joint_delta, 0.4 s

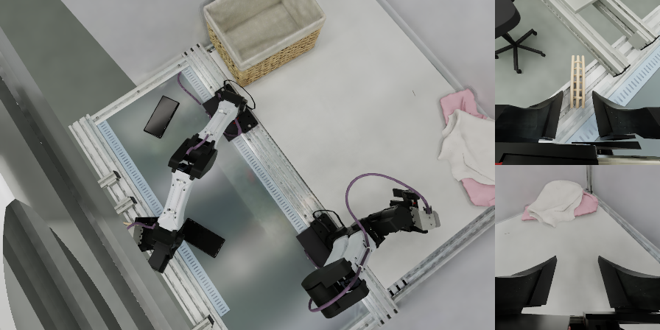R joints 1 48 1 35 18 15, 274 -343 91, 92 -32 -21, -36 -92 -16, 80. L joints -149 150 123 -43 57 60, -528 122 18, -60 62 -50, 68 73 9, 59. Camera -190 -40 1043, 9 13 -99, 81 -58 0

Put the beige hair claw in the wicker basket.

L499517479521511497489
